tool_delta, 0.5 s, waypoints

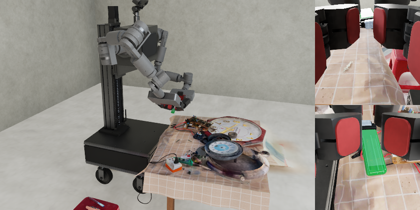R 110 679 1801, 31 56 77, 93 0 -37, 3. L 120 686 1833, -28 8 -96, -96 5 29, 27. Base. Camera 861, 0 34 94, 100 0 0

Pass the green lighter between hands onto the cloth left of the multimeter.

R494501499500499500497 L498497518500500500473 B500500499
